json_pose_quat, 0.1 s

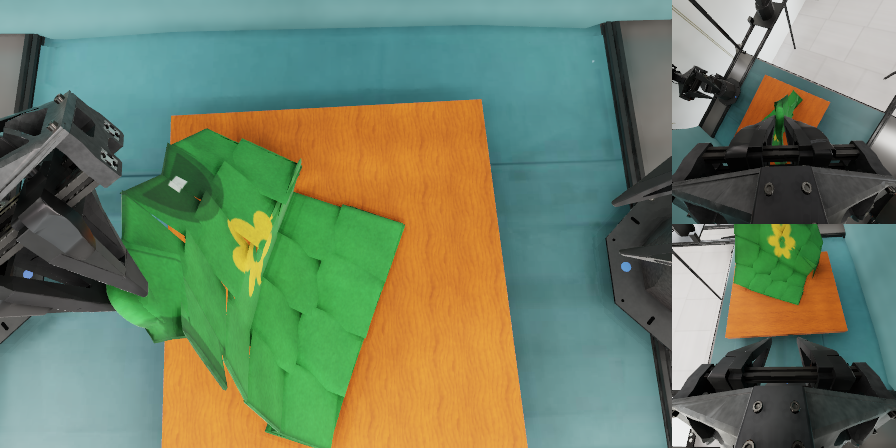R -1 -295 251, -1 74 -67, 100 0 0, 41. L -86 115 431, -38 -54 -75, -50 80 -33, 12. Camera -148 -22 781, 28 1 -96, -1 -100 -1
{"right": {"position": [-0.001, -0.295, 0.251], "rotation": [0.288, -0.646, -0.648, -0.283], "gripper": 0.041}, "left": {"position": [-0.086, 0.115, 0.431], "rotation": [0.260, 0.204, -0.914, 0.237], "gripper": 0.012}}

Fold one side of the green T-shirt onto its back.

{"right": {"rotation": [0.288, -0.646, -0.648, -0.284]}, "left": {"position": [-0.083, 0.114, 0.498], "rotation": [0.338, 0.233, -0.878, 0.244], "gripper": 0.000}}
